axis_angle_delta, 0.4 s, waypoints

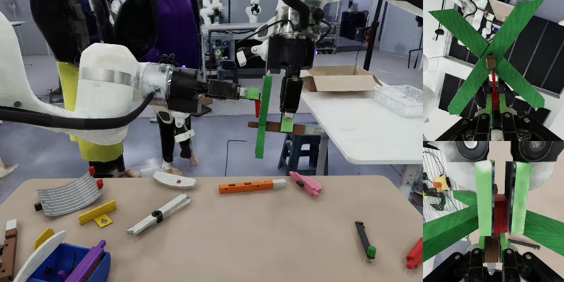R 489 -156 319, -36 11 -93, 92 -10 -37, 21. L 521 -91 375, -12 -99 -9, 93 -8 -35, 10. Camera -90 -28 567, 90 3 -44, 3 -100 -2

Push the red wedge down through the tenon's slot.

right position: 0.0 0.0 0.0; gripper: 0.0
left position: -0.3 0.1 -0.6; rotation: -0.38 -0.92 -0.12 0.2; gripper: 0.0
